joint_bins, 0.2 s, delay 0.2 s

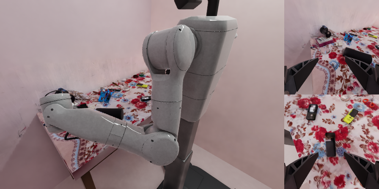R joints 5 -2 -38 -91 38 8 46, 347 -394 77, 21 40 -89, 89 -46 1, 74. L joints 104 -73 -141 -113 15 37 -82, 359 411 185, 75 -31 -58, -37 -93 2, 90. Camera -222 554 579, 59 -63 -51, -73 -68 -1

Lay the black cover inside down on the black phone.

127 128 128 128 129 128 127 211 128 128 128 128 128 128 128 255
